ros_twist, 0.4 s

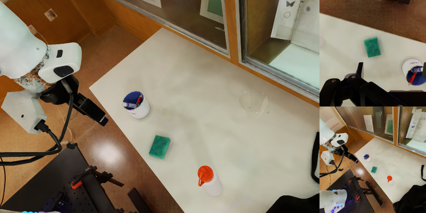R 372 13 340, 0 0 -100, -19 98 0, 88. Camera 411 -416 730, 18 60 -78, 69 -64 -34

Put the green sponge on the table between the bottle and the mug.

finished: true
